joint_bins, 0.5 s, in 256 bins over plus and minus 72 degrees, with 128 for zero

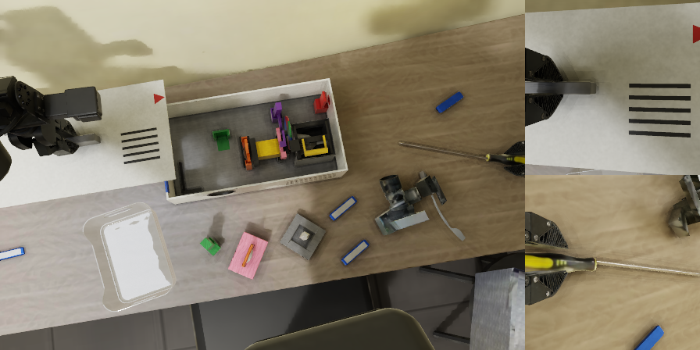R joints 99 -106 -34 -53 -48 -39 44, 314 -534 20, 10 42 -90, 97 -25 -1, 27. L joints 61 122 42 -101 27 30 -56, 459 358 163, 0 -3 -100, -100 0 0, 14. Camera 202 34 990, 16 -3 -99, -16 -99 0

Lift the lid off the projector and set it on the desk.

128 128 128 128 128 128 128 0 135 125 125 146 122 109 129 0
